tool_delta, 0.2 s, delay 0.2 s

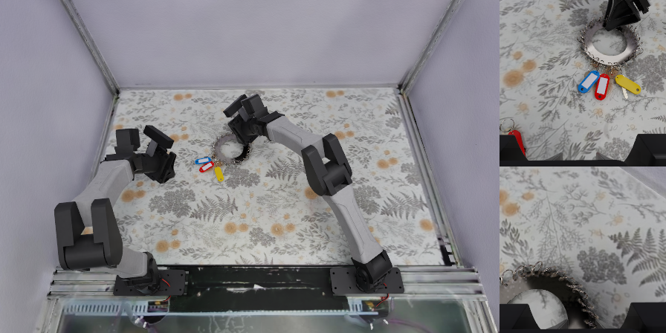R -43 961 673, -53 73 44, 64 1 77, 29. L -279 891 496, 43 75 51, 78 -2 -62, 38. Camera 974, -2 87 50, 100 2 0

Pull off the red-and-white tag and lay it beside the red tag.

R503500499500501500471 L509528544485501519501
